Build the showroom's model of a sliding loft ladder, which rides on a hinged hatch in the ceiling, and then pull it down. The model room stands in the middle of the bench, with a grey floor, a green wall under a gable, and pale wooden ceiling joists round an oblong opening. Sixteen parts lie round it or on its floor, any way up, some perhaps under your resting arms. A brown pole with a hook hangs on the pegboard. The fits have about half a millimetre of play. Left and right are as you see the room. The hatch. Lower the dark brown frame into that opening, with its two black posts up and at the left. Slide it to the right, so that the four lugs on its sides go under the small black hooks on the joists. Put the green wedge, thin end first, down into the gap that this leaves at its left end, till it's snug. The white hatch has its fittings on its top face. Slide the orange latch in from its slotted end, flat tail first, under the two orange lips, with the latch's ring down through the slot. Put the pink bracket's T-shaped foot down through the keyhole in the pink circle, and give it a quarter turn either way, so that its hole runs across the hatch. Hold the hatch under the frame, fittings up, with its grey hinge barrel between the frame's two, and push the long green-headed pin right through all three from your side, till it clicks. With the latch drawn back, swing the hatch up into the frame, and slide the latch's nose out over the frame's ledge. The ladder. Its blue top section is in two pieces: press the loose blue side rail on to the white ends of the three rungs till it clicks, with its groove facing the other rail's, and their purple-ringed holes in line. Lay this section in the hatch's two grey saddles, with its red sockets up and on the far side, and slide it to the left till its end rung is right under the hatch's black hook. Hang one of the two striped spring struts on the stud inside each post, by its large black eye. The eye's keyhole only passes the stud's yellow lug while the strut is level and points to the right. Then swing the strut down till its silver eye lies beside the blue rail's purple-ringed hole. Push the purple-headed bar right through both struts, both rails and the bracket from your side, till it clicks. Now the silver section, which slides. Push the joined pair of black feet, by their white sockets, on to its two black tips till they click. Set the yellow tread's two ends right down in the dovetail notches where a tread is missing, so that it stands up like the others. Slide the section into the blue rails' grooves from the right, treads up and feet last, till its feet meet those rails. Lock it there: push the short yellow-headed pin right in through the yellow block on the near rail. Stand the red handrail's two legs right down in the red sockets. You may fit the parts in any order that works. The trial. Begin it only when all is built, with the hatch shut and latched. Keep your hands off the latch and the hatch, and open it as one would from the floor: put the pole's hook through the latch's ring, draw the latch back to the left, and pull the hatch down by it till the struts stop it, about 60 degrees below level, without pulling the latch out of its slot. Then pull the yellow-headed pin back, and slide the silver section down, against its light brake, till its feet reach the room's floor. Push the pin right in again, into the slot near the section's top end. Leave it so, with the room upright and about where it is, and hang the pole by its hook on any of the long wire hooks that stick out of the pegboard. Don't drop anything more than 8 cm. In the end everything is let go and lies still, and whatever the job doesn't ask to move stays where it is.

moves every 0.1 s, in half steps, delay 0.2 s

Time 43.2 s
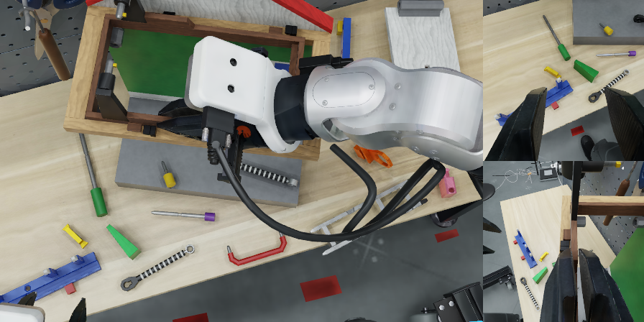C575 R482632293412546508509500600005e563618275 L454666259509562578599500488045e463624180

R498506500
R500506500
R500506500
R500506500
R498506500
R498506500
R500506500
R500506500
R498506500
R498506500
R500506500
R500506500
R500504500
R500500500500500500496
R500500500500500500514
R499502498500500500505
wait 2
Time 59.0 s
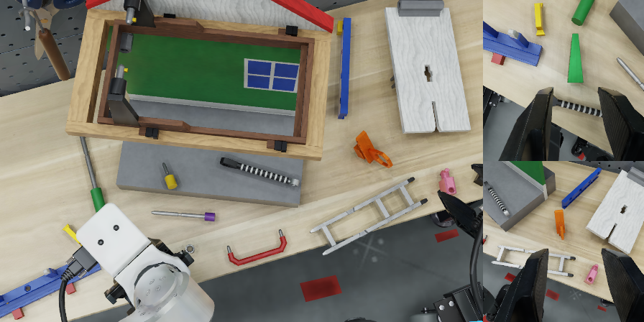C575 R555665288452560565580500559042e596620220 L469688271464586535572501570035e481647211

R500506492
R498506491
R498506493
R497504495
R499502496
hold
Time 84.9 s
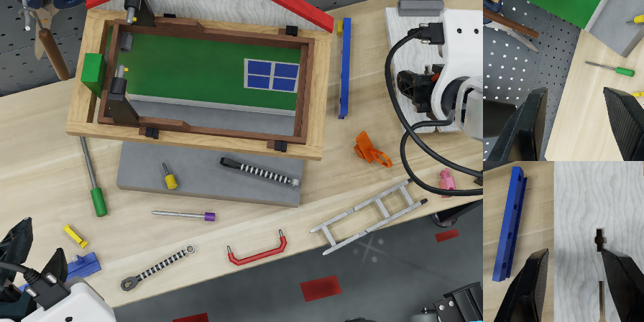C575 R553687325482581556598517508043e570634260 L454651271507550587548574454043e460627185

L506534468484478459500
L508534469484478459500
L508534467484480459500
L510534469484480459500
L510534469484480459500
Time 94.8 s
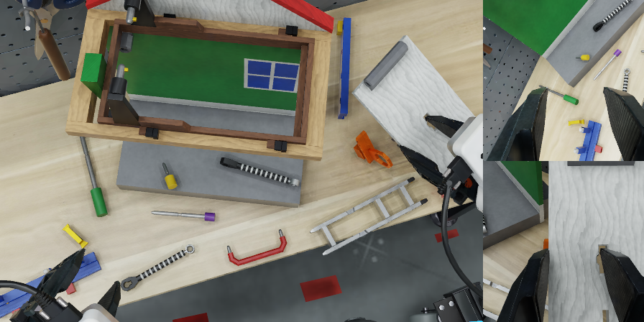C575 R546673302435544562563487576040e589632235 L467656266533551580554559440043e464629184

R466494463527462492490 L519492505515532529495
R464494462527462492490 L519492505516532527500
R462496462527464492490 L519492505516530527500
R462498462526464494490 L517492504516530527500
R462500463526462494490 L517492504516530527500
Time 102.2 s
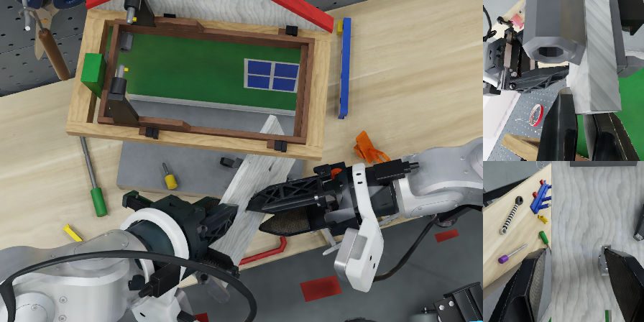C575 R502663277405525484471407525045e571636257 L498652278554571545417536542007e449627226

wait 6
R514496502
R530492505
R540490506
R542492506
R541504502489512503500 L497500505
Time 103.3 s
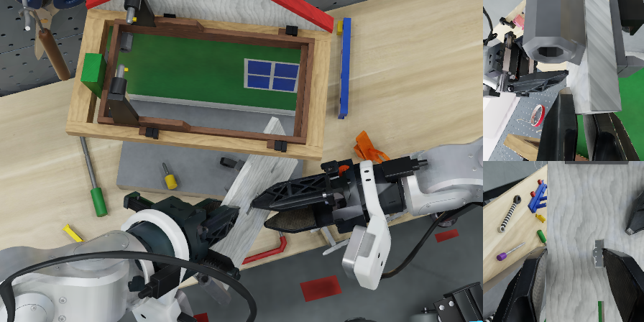C575 R504662278404524485472407524044e573635256 L498651278555571544418537543007e449627226

R539514502482524508500 L497500505
R537520501475534508500 L499500506
R535518507477536509500 L499500504
R533514508477536509500
R535514509477536509500
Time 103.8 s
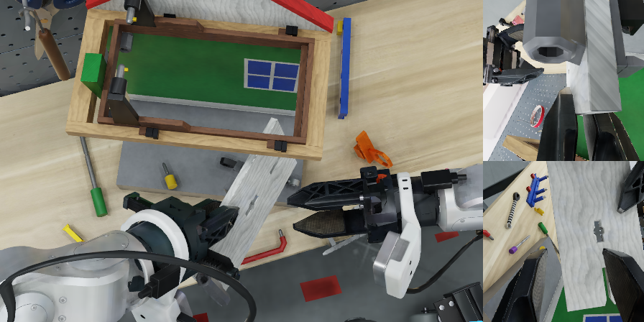C575 R513663278401517499484410540044e578635250 L498652278555571545417537543007e449627226

R533516508475536508500
R533516508475536508500
R533518508473536508500
R533520506473534508500
R535522507473534508495
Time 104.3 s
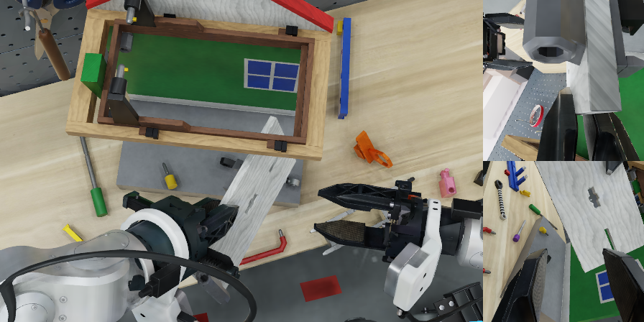C575 R520666280403511524505419558044e581637240 L498652278554571545417537542007e449627226

R536522503473534508495
R536524503471534507495
R534524503471532507500
R535526501471532507500
R537530499471532507500
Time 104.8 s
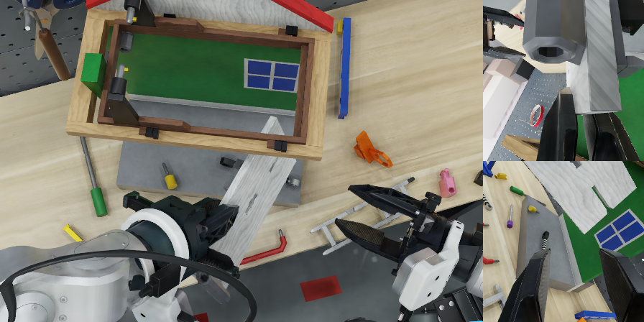C575 R527669282412510547529433568038e582638231 L498652278555571545417537542007e449627226

R538530497473532510500
R538530497473532510500
R539534493471532509495
R539536493469532507495
R537532493471532509500
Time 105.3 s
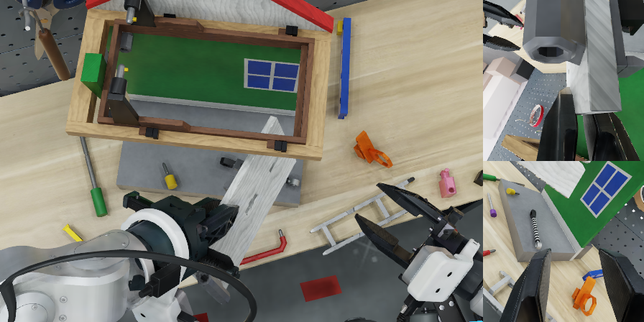C575 R534673284427512567553450568036e581638224 L498652278555571545417537542007e449627226

R537532491473532510500
R539534491473532510500
R540534489473532510500
R540534489473532510500
R540534489475532510500
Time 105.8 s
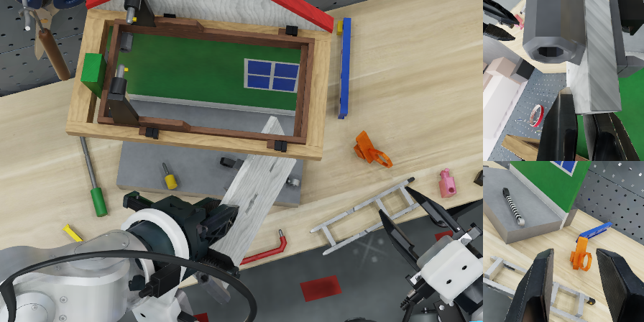C575 R543678285445520581575468558034e579638219 L498652278555571545417537543007e449627226

R541534492475534510500
R542534490475534510500
R544534490475534508500
R543534492475534508500
R529524491483520504500
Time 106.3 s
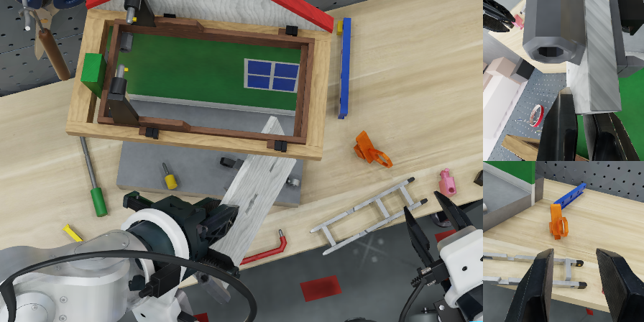C575 R552684286467530590591485538034e576638215 L498652278555571545417537543007e449627226

R526524488483516504500
R524524487483516504500
R525524490483518504500
R516520487485510500500
R514518487487508501500
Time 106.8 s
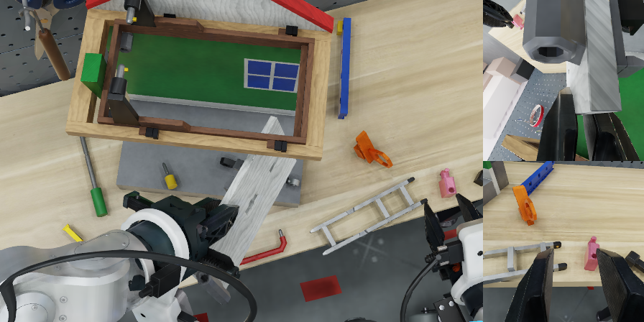C575 R558687287481538591597494523034e575638214 L498652278555571545417537543007e449627226

R511518488487508501500
R513520489487508501500
R513518491487508503500
R513518491487508503500
R509514490489506501500
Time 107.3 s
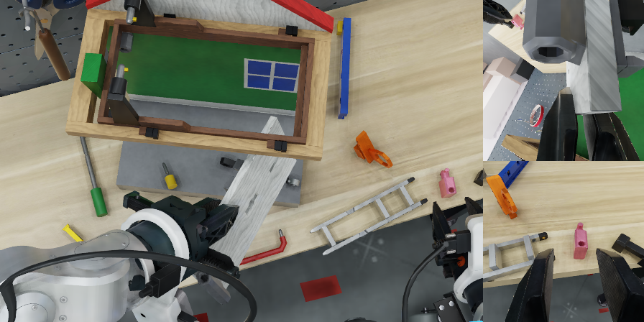C575 R562691287489546588599499513034e574638213 L498652278555571545417537543007e449627226

R503510488494500499500
R501506490
R499506489
R499506489
R499506489
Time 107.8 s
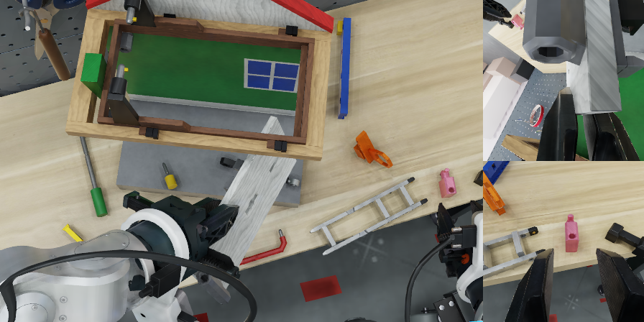C575 R563692287492549587600501508034e574638213 L498652278555571545417537543007e449627226

R498504493
R497502495
R497502495
R499502496
hold
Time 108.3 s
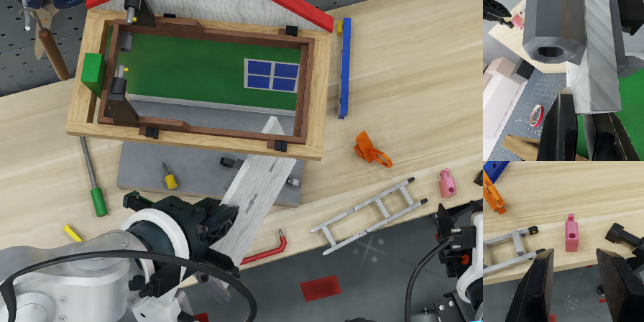C575 R563692287492548587600500510034e574638214 L498652278555571545417537543007e449627226

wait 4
R498506510
R495512519
R497516522
R497514522
R499510518
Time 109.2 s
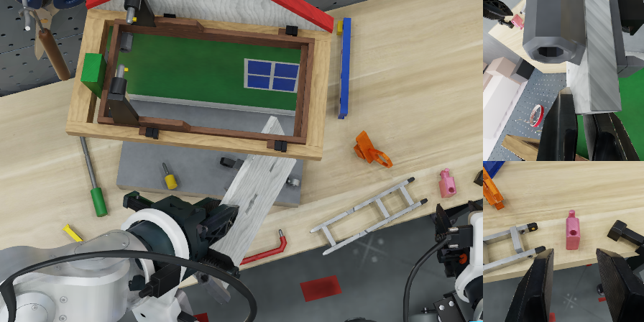C575 R562694288491549586599500510034e574639215 L498652278555571545417537543007e449627226

R503506513
R501504513
R500504516
R499504520
R500506516
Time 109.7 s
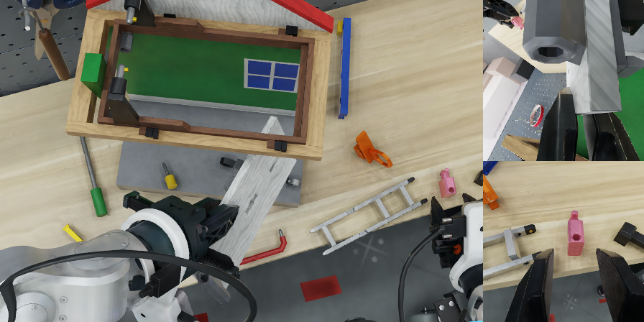C575 R562696290491550586599499511034e573641218 L498652278555571545417537543007e449627226

R501502511
R500500506
R500496506
R500496506
R500496508
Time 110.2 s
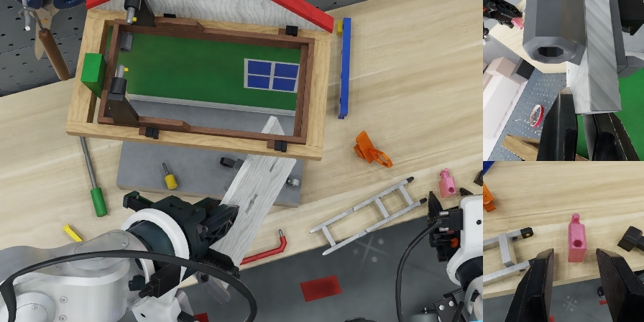C575 R562697292491550586599499511034e572641220 L498652278555571545417537543007e449627226

R500496506
R499498506
hold
hold
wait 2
R500498502
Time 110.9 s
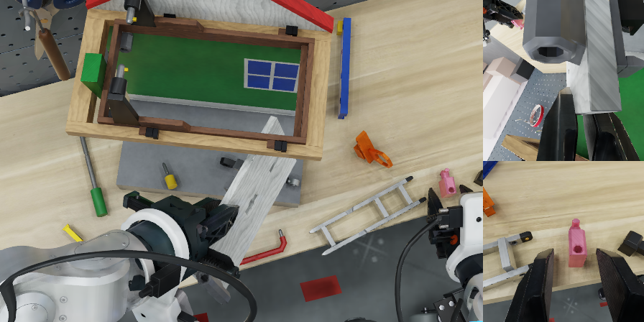C575 R562697293491549587599500510034e572642221 L498652278555571545417537543007e449627226

R499498504
R499498504
R499498504
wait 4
R500498500500498500466
R500498500500498500466
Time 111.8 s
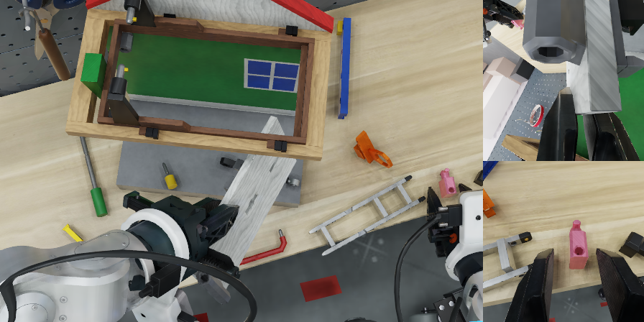C575 R562697293491550586599500510034e572642221 L498652278555571545417537543007e449627226

R500500500500500500481
R500502498500500500489
R500502498500500500489
R500500498500500500489
hold
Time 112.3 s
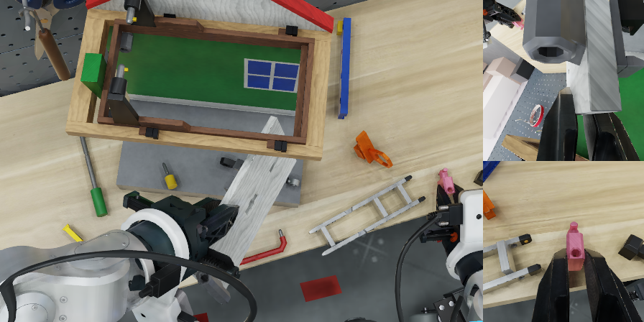C575 R562696293491549587599500511012e572641220 L498652278555571545417537543007e449627226

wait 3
R501486496 L504504499490494489494
R501470494 L509510496479488478494
R499458496 L512514495471484470494
R497456495 L512516493469482467494
R494470499 L511516497471482468494
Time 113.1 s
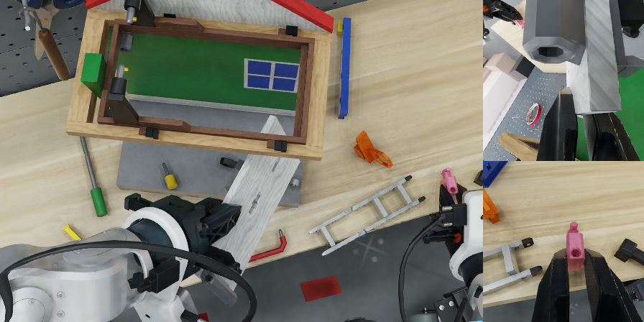C575 R562692293491549587599500511012e574640219 L499653278559569542419548534007e449628225

R496486501 L511516499471482468494
L510516501469482467494
L512514501469482467494
L512514501469480467494
L512516501469480469494
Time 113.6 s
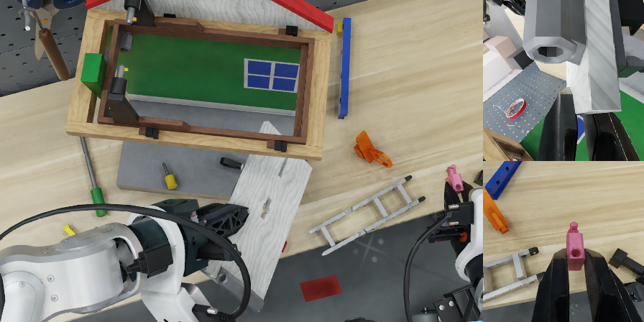C575 R562689292490549587599500511012e576639216 L501656278567564538428568513007e451630224

L512516501467482469494
L514514502467482469494
L514512502466482471494
L516510502467482469494
L517510498467484469494
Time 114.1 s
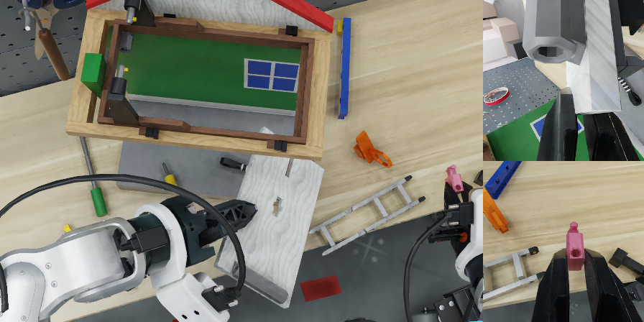C575 R562689292490549587599500511012e576639216 L503659279575556535446583483007e453633224

L517510498467484469494
L517508498466482471494
L517506498467482469494
L517506498467484469494
L515506498467484469494
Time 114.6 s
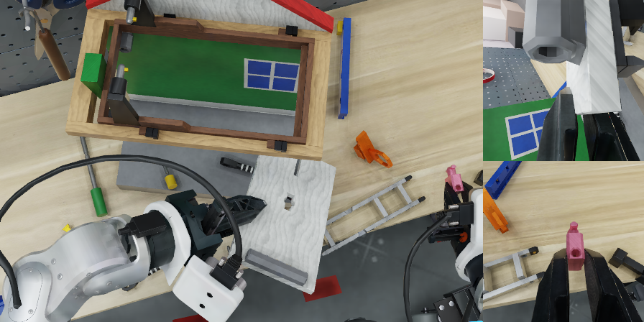C575 R562689292490549587599500511012e576639216 L506662280581548534469584455007e456635224

L515506498467484469494
L516504500469484469494
L516502502469484469494
L514504502467484469494
L514504502467484467494
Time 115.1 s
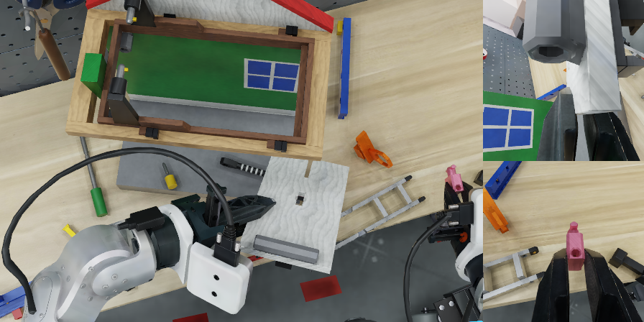C575 R562689292490549587599500511012e576639216 L508664281585540535491576436007e458638223

L514506502469484467494
L516506502469484467494
L516506504469484469494
R490502498499496496490 L514504503475488475494
R481502495498492491490 L510504501482492481494
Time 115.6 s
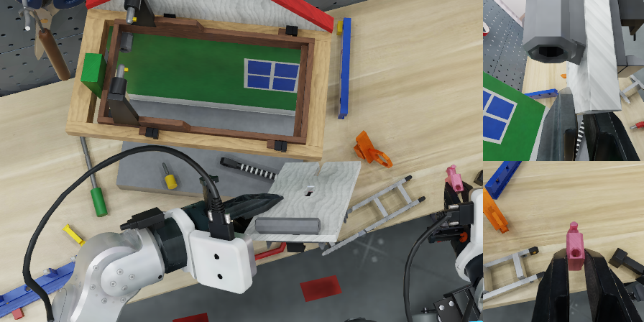C575 R562689292490549587599500511012e576639216 L511665283587528540519555419007e462640222

R477502494499490489490 L509502498489496487494
R478502497498490491490 L509500496492498490494
R480504497498492491490 L509500496492500490494
R483504496498492491490 L511500497492500490494
R483502496500492492490 L511500497494498490494
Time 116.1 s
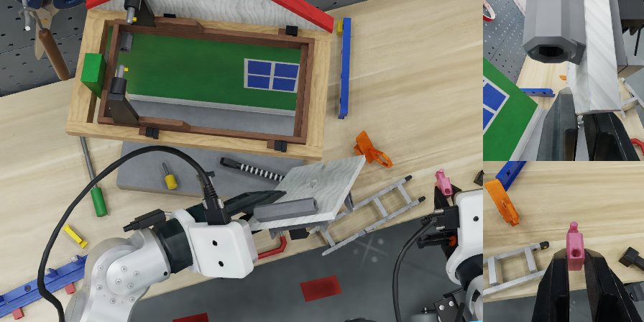C575 R559689291489551585599496516012e576639216 L511666284587524542528546416007e464641222

R482500497500494494490 L511498499496498493494
R487498501501496496490 L509498498497500495494
R491498502 L507496498
R495498503 L507494496
R495498503 L507494496
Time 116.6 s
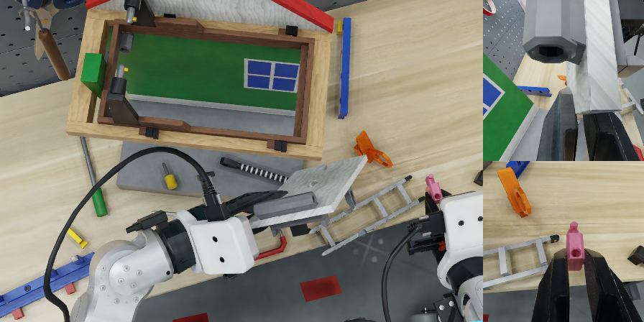C575 R556690290488553584598491519012e576639216 L512667284587523543531541414007e465642222

R495498503 L507496496
R495498503 L507496496
L505496497
L502498499
hold
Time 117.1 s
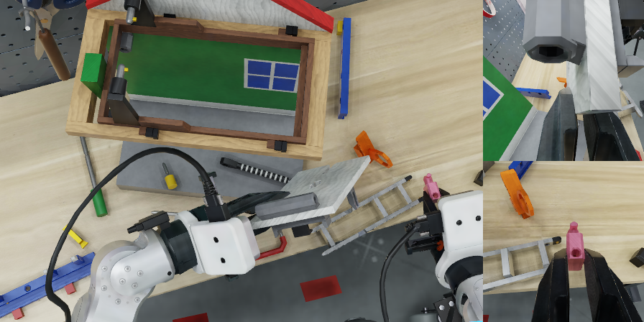C575 R555690290487552584598491520012e576639217 L513667284588522542531540414007e465642222

hold
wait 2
Re524492519
Re544484538
R499502498e553478553
R498506493e545478559
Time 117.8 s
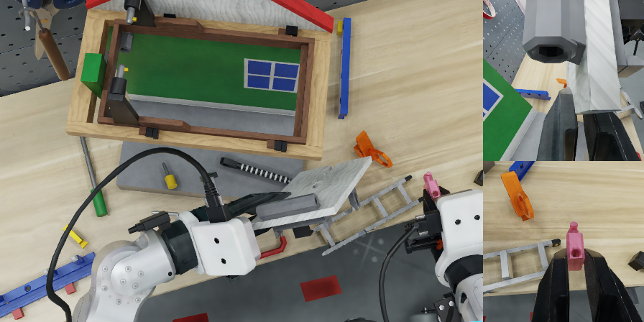C575 R556689291487551585597489521012e578638220 L513667283588522542531540414007e465642222

R500508492e542474569
R510506492e538472576
R518508492495504495490
R524506496498506493490
R525504500500504494490
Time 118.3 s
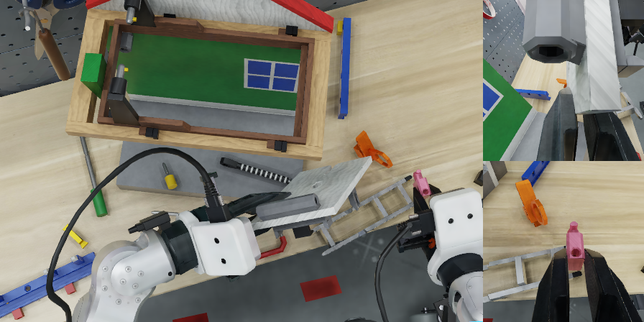C575 R553689290484551585597493522012e586635230 L513667283588522542531540414007e465642222

R521498507501502494490
R513498505
R505498503
hold
hold
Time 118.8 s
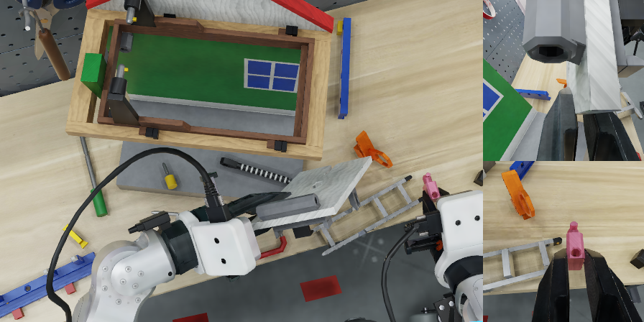C575 R555690290487552584598491520012e587633233 L513667283588522542531540414007e465642222

hold
hold
R477498494501490488490 L505504505488494489494
R453498488502480476490 L510508511479488478494
R439492480505472466490 L511516515470482474494
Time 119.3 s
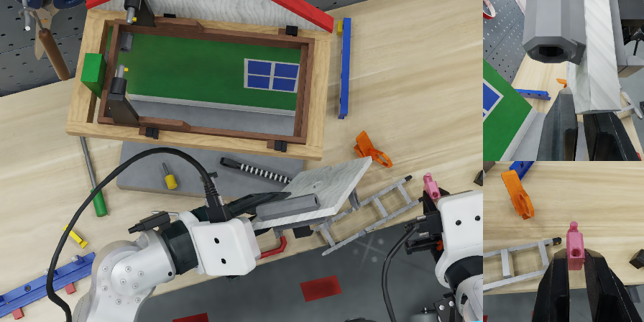C575 R555690290488552585597489520012e587633234 L513666283588521542532539414007e466642222

R440490476507472465490 L508520517468480473494
R444482477513474464490 L510524517465480475494
R446476478517474465490 L512524519465480475494
R452468479521476468490 L505518512477488484494
R459466481521480474490 L500512506489494493494
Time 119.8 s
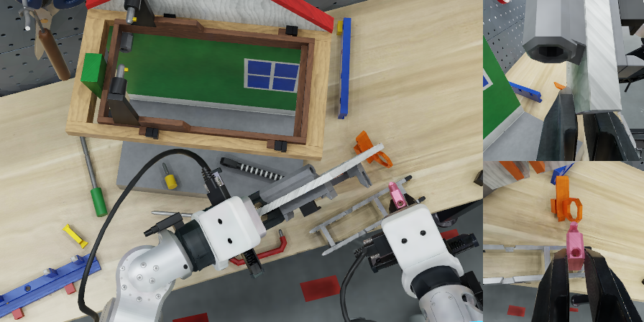C575 R543687287485550585586463536012e585635237 L517669287586513550549511414007e470644223

R467470483518484480490 L498508501
R472474487516488486490 L498504500
R478476490513490489490
R481478493512492493490
R483480494510492494490
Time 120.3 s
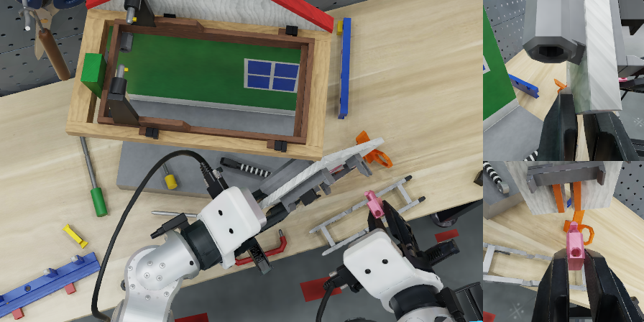C575 R537681284482541589574446540012e583636238 L517671288584513552552505415007e472645223

R483482494510494494490
R483482494510494494490
R483482494510494494490
R487486495507494498490
R491490496
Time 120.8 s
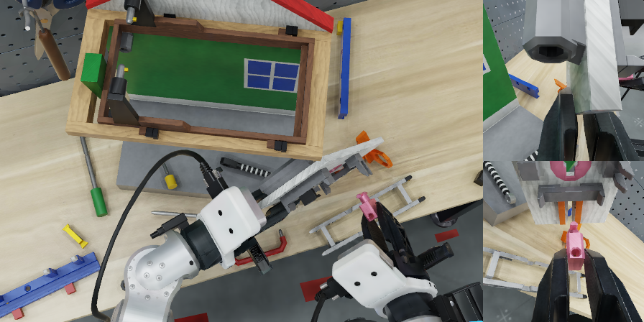C575 R535678283481537591570439539012e582637238 L517671288584513552552505415007e472645223

R492494498
R494494499
R494496499
R492496498
R494496499
R496498499
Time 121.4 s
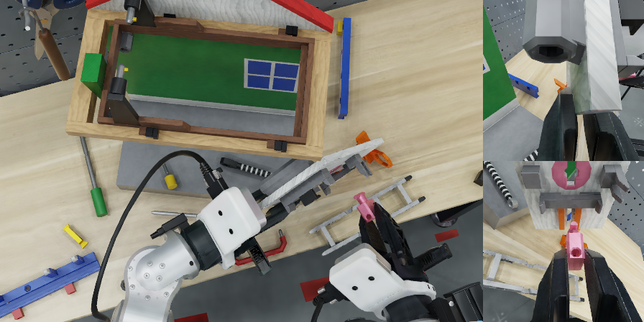C575 R534677283480535591569439539012e582637238 L517671288584513552552505415007e472645223

hold
hold
hold
R493494504
R485490509
R481486510
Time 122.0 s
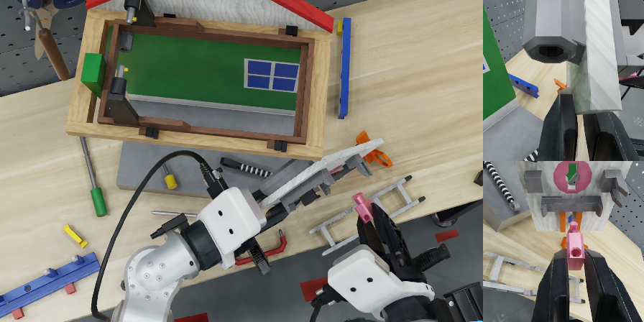C575 R534677283479535591569439539012e582637238 L517671288584513552552505415007e472645223

R482486512
R484486513
R484486513
R482486512500504498490
R482484514
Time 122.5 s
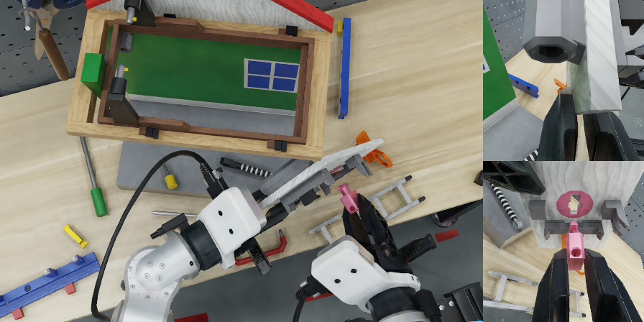C575 R529674285478535591568439539012e579638240 L517671288584513552552505415007e472645223

R491492510
R499496506
hold
hold
hold
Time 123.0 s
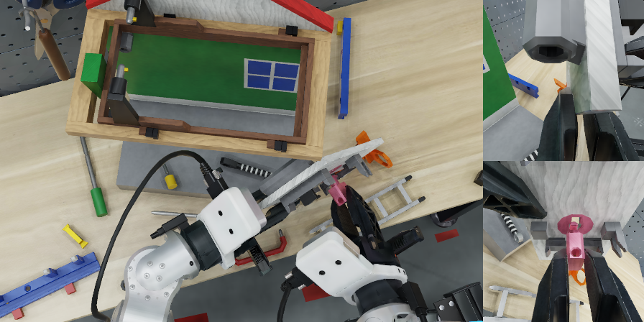C575 R526672286480535592568438539012e577640241 L517671288584513552552505415007e472645223

hold
hold
hold
hold
hold
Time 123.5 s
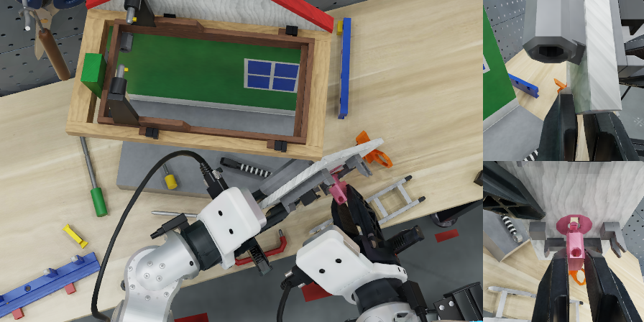C575 R526672287480535592569438538012e576640241 L517671288584513552552505415007e472645223

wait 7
R497498505
R495498511
R493500513
R495502513
R494502515 L503500497
R494502517 L505500495
R497500514 L506500493
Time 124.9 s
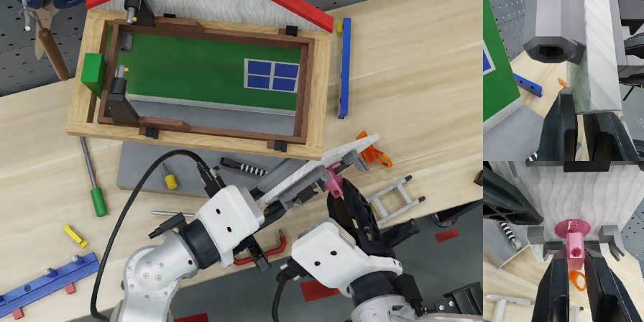C575 R525671289480535592569439539012e576640242 L516671289583513554554505416007e472645223

R499500510 L508498492
R502498509 L508498492
R502498507 L508498492
hold
L499500504
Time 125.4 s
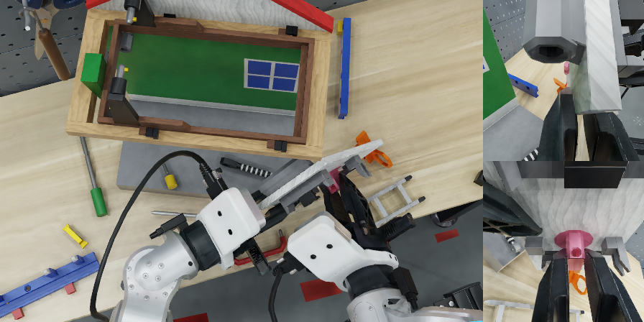C575 R525672290480535592569438538012e575640243 L517671288585513552551505414007e472645223

L499500504
hold
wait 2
R500500500493498513490
R500500500486498523490
R500500498481500532490
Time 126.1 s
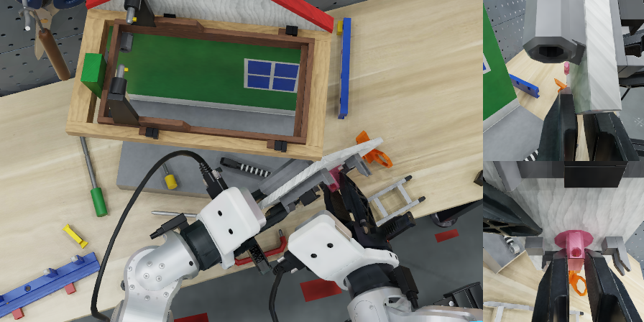C575 R524671290480535591569439539012e575640243 L517671288584513552552505415007e472645223

R500500498479500534490
R500500498479500534490
R500500500479500534490
R500500500479500534490
R500500500479500534490
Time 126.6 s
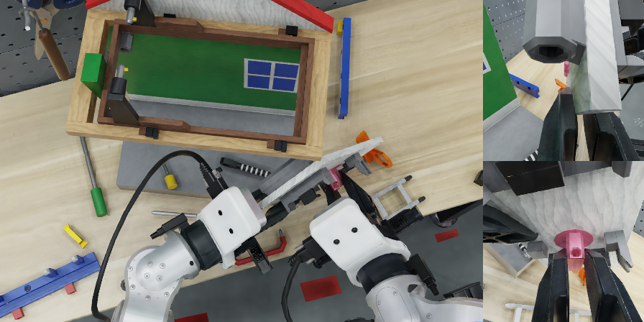C575 R524672290470541586579461547012e580637243 L517671288584513553552505415007e472645223

R500500500479500534490
R502500500479502534490
R502500500479502534490
R502500500479502534490
R502500500479500532490
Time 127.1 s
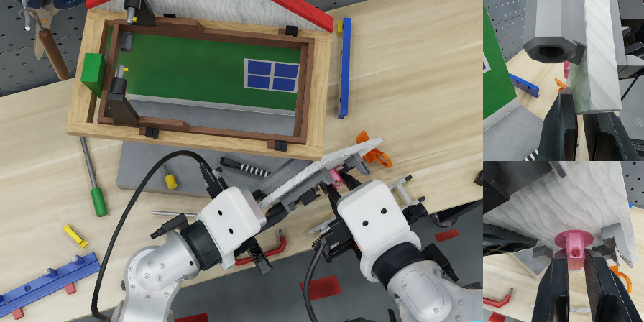C575 R524672290458545579585488552012e584634241 L517671288584513553552505415007e472645223

R504500501479500532490
R506500501479502534490
R503500503479502534490
R505502503477502533490
R505502503478502531490
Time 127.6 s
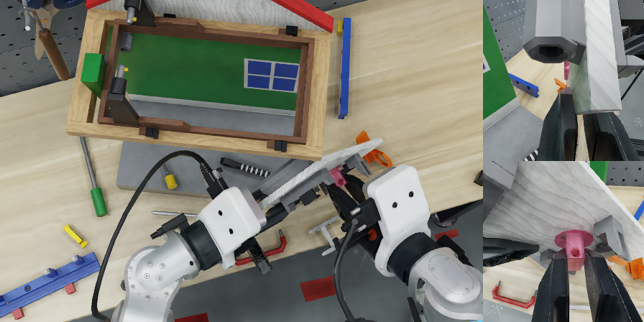C575 R524672290445544571583520552012e587632239 L517671288584513552552505415007e472645223

R505502503478502531490
R505502503479502532490
R506502501479502534490
R508502502477502533490
R508502502478504531490
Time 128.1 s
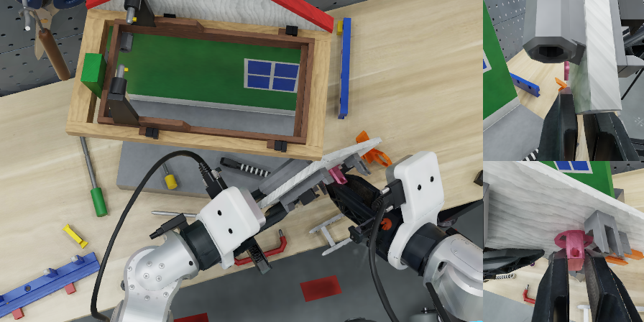C575 R523672290434540563574546549012e588632238 L517671288584513553552505415007e472645223

R507502504478502531490
R505502503478502531490
R505504503477502533490
R505504503478502531490
R505504503478502531490
